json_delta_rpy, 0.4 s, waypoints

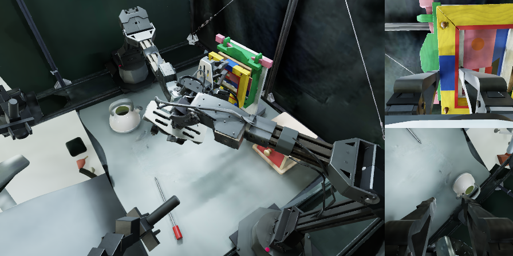R -148 -128 273, -14 56 -81, -64 57 51, 32. L 170 5 280, 99 15 -2, -2 0 -100, 25. Camera -311 -529 794, 35 55 -76, 84 -55 -1

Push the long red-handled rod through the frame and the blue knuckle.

{"right": {"position": {"x": -53.5, "y": 1.2, "z": -29.3}, "rotation": {"roll": 1.5, "pitch": -4.0, "yaw": 12.5}, "grip": 0.51}, "left": {"position": {"x": 6.6, "y": 3.0, "z": 11.4}, "rotation": {"roll": -1.4, "pitch": -0.9, "yaw": 0.6}, "grip": 0.00}}
